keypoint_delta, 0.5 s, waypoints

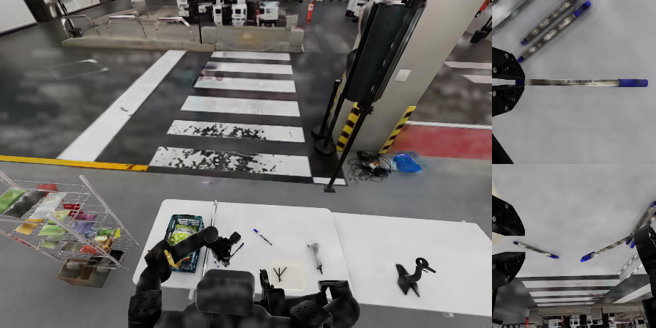R 97 1235 362, -13 49 86, 4 -87 50, 20. L -117 1286 431, 2 100 2, 75 0 -66, 6. Camera 1377, 0 72 70, 100 -1 0

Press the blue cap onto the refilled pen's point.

R500500500499503498500496502 L480524485497501516497501488
